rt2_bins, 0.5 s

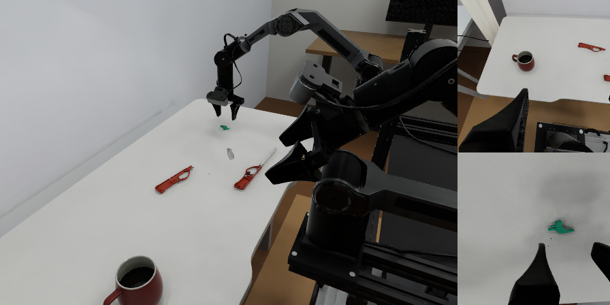R 473 -289 55, -1 0 -100, 100 -9 -1, 61. L 87 327 341, 73 9 -67, 13 -99 0, 100. Camera -15 738 611, 35 -76 -54, -91 -42 0

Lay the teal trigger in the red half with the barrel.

0 127 133 109 127 127 126 101 128 128 128 128 128 128 0
